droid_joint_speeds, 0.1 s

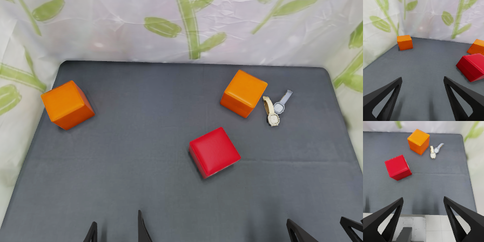R joints 7 -33 15 126 -75 -55 -59, 483 -219 199, 63 1 -78, 1 -100 0, 90. L joints -22 3 -17 -113 6 20 -30, 486 138 127, 91 19 -36, 20 -98 0, 89. Torso joints -240. Base. Camera 528 11 552, 39 -1 -92, -1 -100 1

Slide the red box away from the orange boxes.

[0.00, 0.00, 0.00, 0.00, 0.00, 0.00, 0.00, 0.01, 0.00, 0.00, 0.00, 0.00, 0.00, 0.00, 0.00, 0.01, 0.000, 0.052, 0.004, 0.00]
